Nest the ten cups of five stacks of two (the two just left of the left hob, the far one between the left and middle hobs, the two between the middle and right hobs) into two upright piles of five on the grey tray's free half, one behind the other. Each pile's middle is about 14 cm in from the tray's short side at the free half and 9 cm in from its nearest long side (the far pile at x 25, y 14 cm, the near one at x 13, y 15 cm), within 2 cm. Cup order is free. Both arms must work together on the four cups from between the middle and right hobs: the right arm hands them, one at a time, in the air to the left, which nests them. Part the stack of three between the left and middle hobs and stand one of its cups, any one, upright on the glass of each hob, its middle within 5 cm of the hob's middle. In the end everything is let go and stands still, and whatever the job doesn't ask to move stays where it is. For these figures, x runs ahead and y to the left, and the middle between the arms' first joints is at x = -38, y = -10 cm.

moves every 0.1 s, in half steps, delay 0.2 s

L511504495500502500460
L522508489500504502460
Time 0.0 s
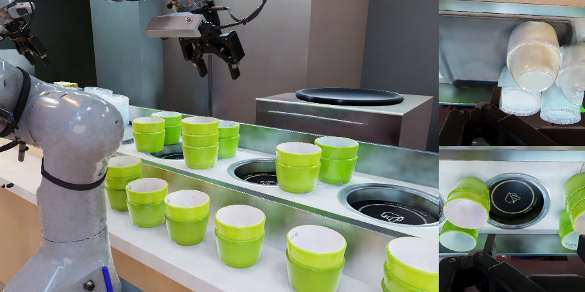C515 R502516462530588538422500562089e398472354 L340515588529588538419501559089e261472460

L543514480501506504460
L561518472501508504464
L578522464501508504474
L587526460500510502484
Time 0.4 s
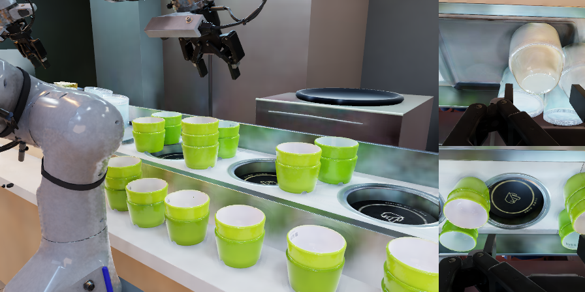C515 R502516462530588538422500562089e398472354 L343517586529588538421500561062e261472460

L591528459500510502493
L593528459500510502500
L593528457500508502500
L593528457500508502500
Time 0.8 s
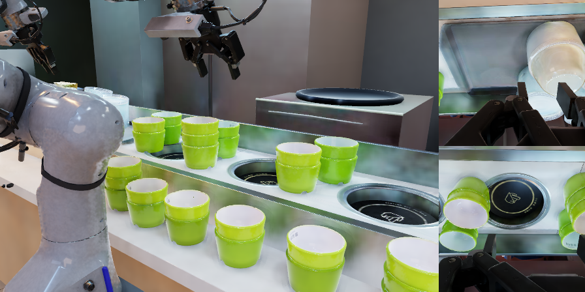C515 R502516462530588538422500562089e398472354 L354520581528589537425496566041e261470463

L593528457498508502500
L593530457499510504500
L593530459499510504500
L595526458499510504500
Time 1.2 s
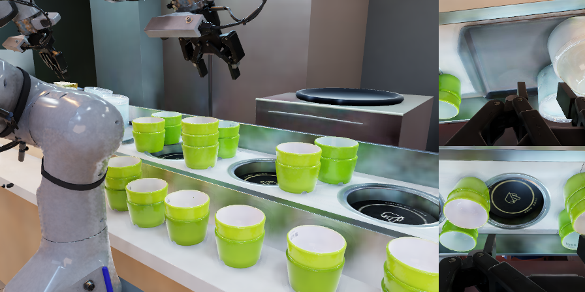C515 R502516462530588538422500562089e398472354 L366525575528589536429494570041e263466468

L595524458498508502500
L597522458498508502500
L599522457497508503500
L599522457497510503500
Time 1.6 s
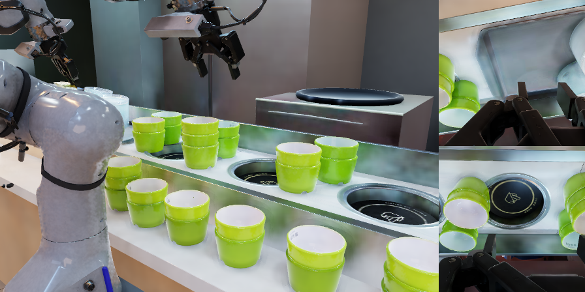C515 R502516462530588538422500562089e398472354 L378530569527589536433490574041e267460473

L599524457497510503500
L601524457497510505500
L601524457497508505500
L601524457499508504500
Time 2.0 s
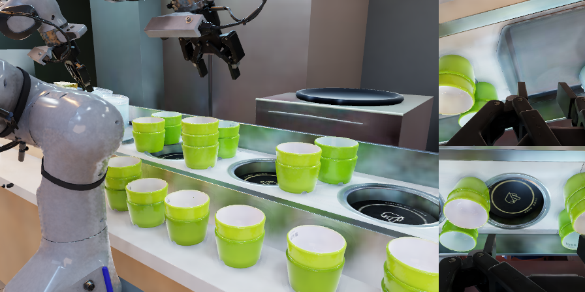C515 R502516462530588538422500562089e398472354 L390534563527590535438488578041e274455478

L601524459499508504500
L600526461499510504500
L598524464501510504500
L597524466501508506500
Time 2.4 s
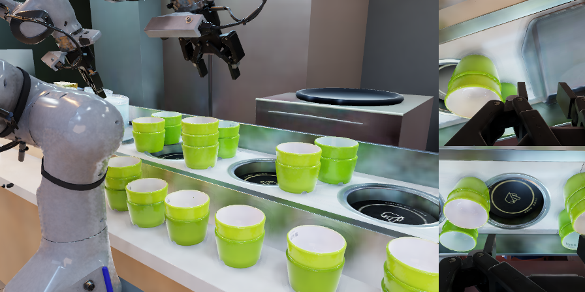C515 R502516462530588538422500562089e398472354 L403538556526591533443487581041e283451483

L597524468501508506500
L599524468501508506500
L599524468501508504500
L601526467501508504500
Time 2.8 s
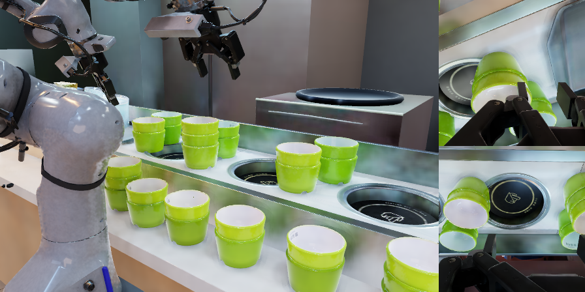C515 R502516462530588538422500562089e398472354 L415542549525591532449484585041e293448489

L577516479
L573516480498504502500
L566512483498504502500
L564510482500504502500
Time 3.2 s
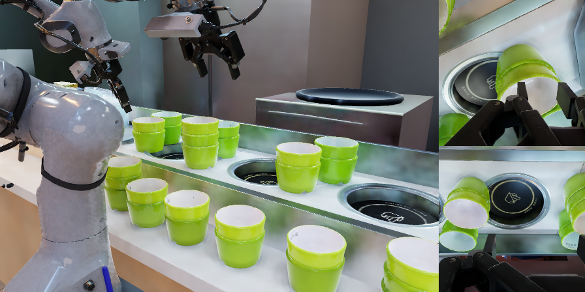C515 R502516462530588538422500562089e398472354 L426547544525592532454482587041e303447496

L548506487
L543506488500502502500
L537504492
L533502491
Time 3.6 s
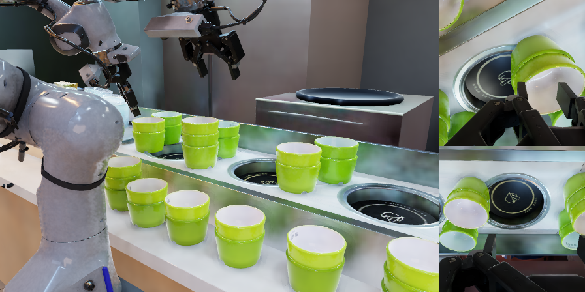C515 R502516462530588538422500562089e398472354 L434549542525592531457482589041e309447501

L531502491500500502500
L527500492
L525500494
L523500495501498504500
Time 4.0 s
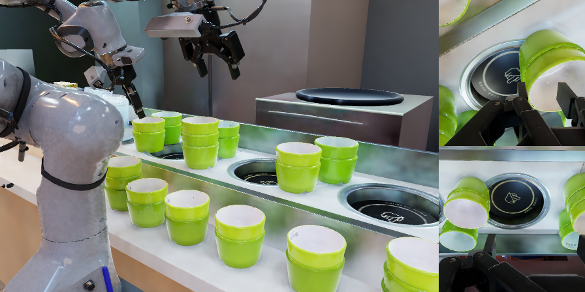C515 R502516462530588538422500562089e398472354 L438550540526592530459482589041e313447505

L523500495
L518498496
L512496499
L509494502
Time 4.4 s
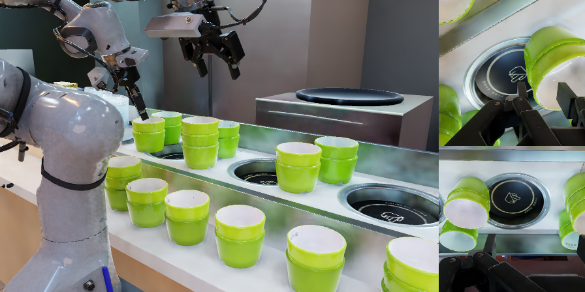C515 R502516462530588538422500562089e398472354 L440551539525592530460482590041e315447507

L505492503
L505492503
L504492501
L504494501
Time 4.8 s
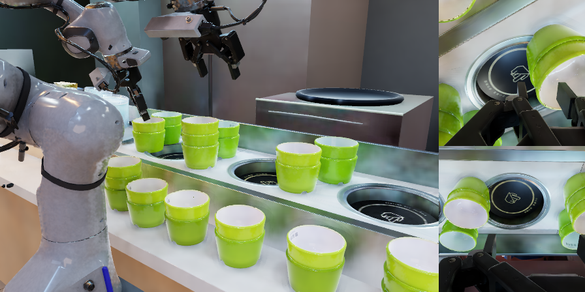C515 R502516462530588538422500562089e398472354 L441551539525592530460482590041e316448508

L502496500
hold
hold
hold
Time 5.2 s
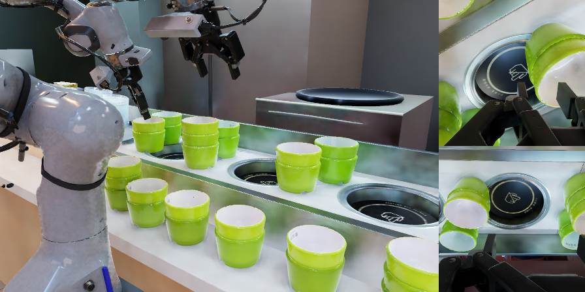C515 R502516462530588538422500562089e398472354 L441550539524592531459481589041e316448508

L504526509
L510550516
L511548514
L517556513
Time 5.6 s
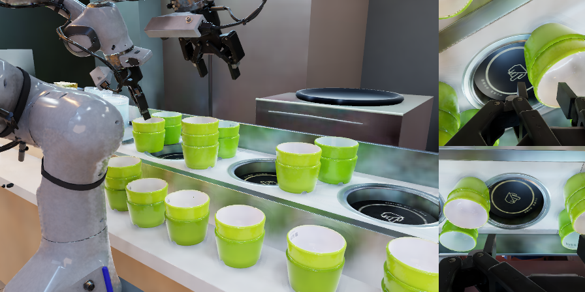C515 R502516462530588538422500562089e398472354 L441551540523592532458480589041e317448509

L519552512495504497500
L521550512497504497500
L518536508497502495500
L516532507497502495500
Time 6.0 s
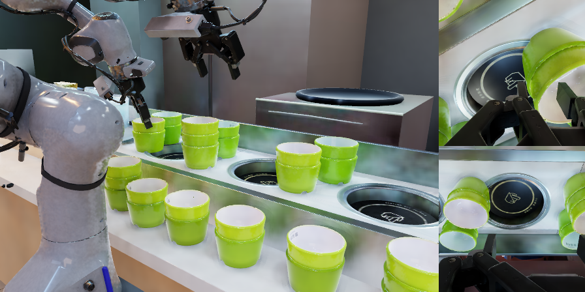C515 R502516462530588538422500562089e398472354 L442559542522592532459479589041e321449514

L515526505
L513524505
L513522503
L511522504
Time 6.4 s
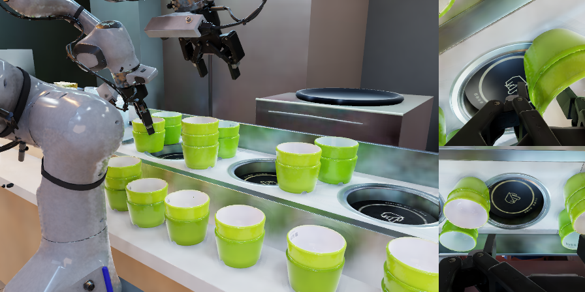C515 R502516462530588538422500562089e398472354 L443564544522592531459480589041e324451518

L511522502
L511522502
L510518500
L509512496
